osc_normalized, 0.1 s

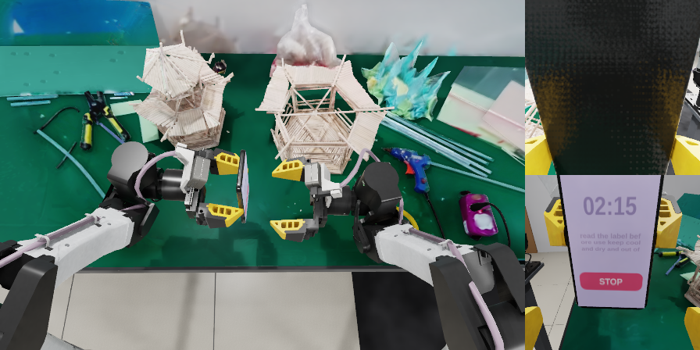R 324 -31 179, -1 100 0, 100 1 -1, 94. L 323 40 216, -3 -100 -1, -100 3 2, 76. Camera 73 -14 813, 43 2 -90, 5 -100 0

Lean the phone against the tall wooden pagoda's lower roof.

[-0.007, 0.021, 0.000, 0.000, 0.000, 0.000, -1.00, -0.007, -0.025, -0.001, 0.000, 0.000, 0.000, 0.26]
